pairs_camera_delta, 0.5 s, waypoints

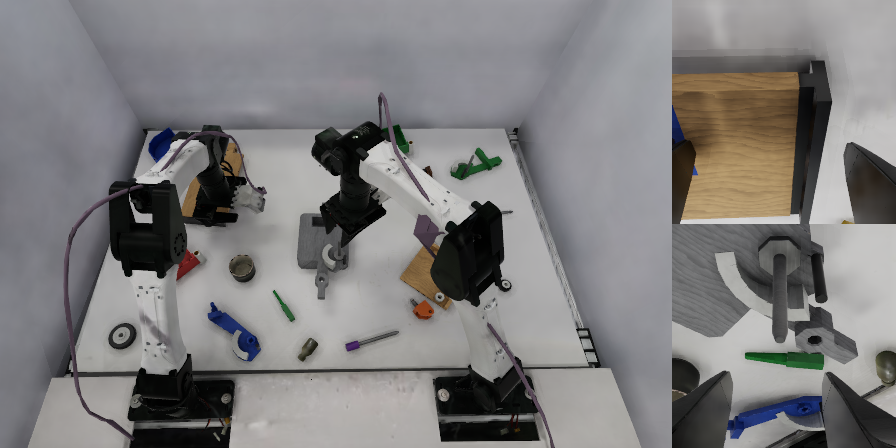R 6 23 819, -2 54 84, 62 67 -42, 44. L -314 -32 981, 0 52 85, -9 85 -52, 74. Camera 852, 1 -53 -85

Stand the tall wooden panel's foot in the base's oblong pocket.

R: position x=+0 y=+0 z=+0 grip=+1 | L: position x=+1 y=-6 z=+13 rotation rx=+2.4 ry=-0.1 rz=+0.1 grip=-55
